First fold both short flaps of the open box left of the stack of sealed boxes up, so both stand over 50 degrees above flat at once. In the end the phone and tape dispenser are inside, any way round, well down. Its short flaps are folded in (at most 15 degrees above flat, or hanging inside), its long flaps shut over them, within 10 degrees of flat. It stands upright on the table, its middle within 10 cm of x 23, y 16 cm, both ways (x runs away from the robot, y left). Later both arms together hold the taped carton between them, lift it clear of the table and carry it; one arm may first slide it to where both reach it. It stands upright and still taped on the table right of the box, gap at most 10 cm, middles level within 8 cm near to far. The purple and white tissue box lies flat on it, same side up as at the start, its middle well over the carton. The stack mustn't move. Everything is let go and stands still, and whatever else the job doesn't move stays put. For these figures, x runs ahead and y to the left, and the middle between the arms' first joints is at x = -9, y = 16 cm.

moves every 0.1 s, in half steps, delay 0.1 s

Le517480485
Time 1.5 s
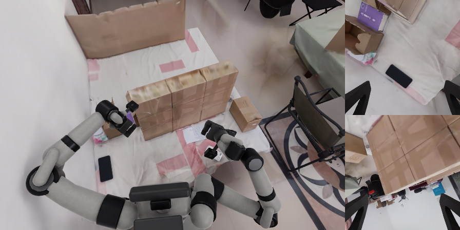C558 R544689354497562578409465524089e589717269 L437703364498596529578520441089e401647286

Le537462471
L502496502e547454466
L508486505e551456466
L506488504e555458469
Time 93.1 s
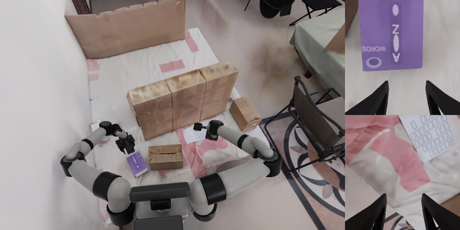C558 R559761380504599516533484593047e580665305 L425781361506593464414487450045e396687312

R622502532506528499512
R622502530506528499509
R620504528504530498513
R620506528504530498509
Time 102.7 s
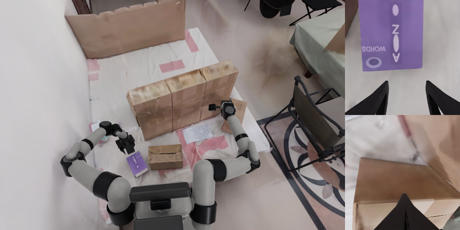C558 R583769425515595529510469595000e580709321 L425781361506593464414487450045e396687312

R503494506
R502494504
R500496502
hold
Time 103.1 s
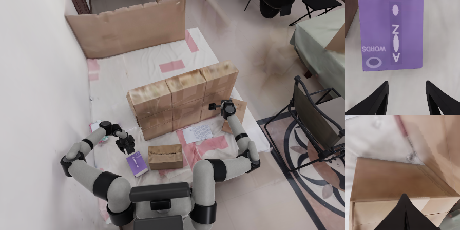C558 R583768426515594530509468594000e580709321 L425781361506593464414487450045e396687312

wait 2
R500516500498498500500
R500532500
R500542500
R492544499496498502500
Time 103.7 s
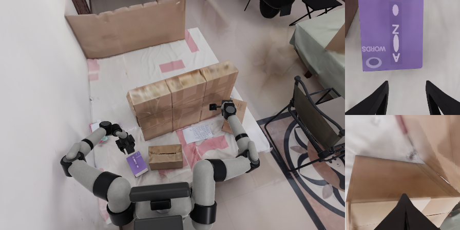C558 R584770427515594531509467594000e579710321 L425781361506593464414487450045e396687312

R503536490494500501500
R515522483496504500500
R524514476498508500500
R535512467498512500500
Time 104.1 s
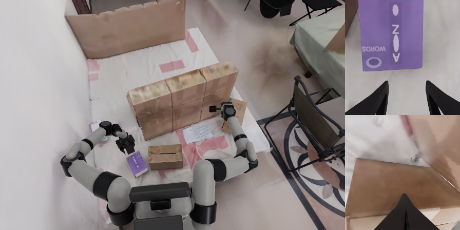C558 R585774426515594530510469594000e579711320 L425781361506593464414487450045e396687312

R544514460498514500500
R548520454496512500500
R550524450496512500500
R551526446494512499500
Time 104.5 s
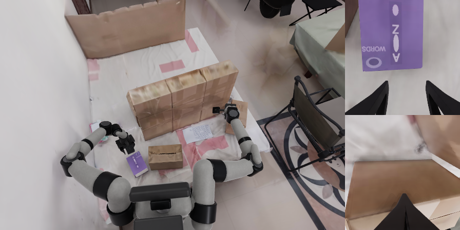C558 R591773421515594531516467593000e583709316 L425781361506593464414487450045e396687312

R553526446494512497500
R555524444494514497500
R540526457492510499500
R522524472492506499500
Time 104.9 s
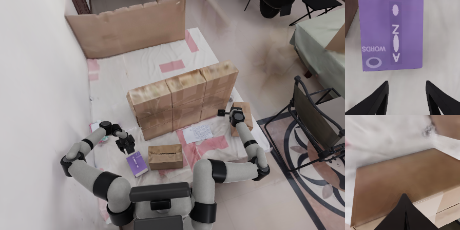C558 R598773415517594530520466592000e587707312 L425781361506593464414487450045e396687312

R501516484
R491512487
R489488487
R493466489
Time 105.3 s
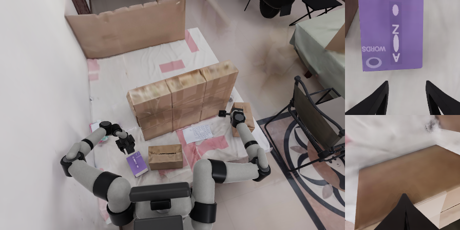C558 R598774413518594528522468592000e587705311 L425781361506593464414487450045e396687312

R497448494
R498440496
R520452478495516508521
R546466458493530513521
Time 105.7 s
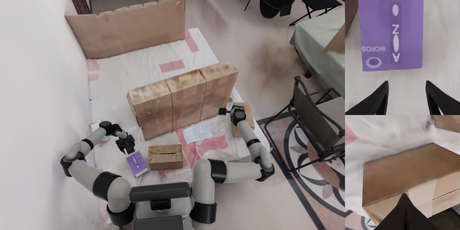C558 R597763412517595527525469592005e589700309 L425781361506593464414487450045e396687312

R576500434487548517540
R587532419482558521538
R592554410480562522540
R588556409480560524540
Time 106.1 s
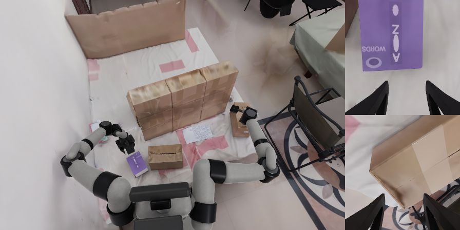C558 R615765399512598514561481577061e591696307 L425781361506593464414487450045e396687312

R549532446489534515529
R510512481496512506514
R484506501
R490506499
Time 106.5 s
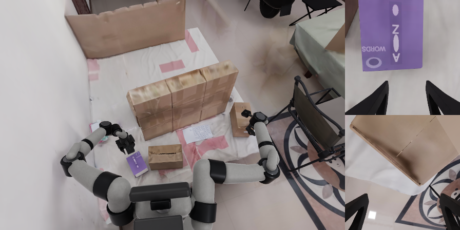C558 R622768392509599508573488567089e591697306 L425781361506593464414487450045e396687312

R492506497
R492504497
R494504497
R496504498
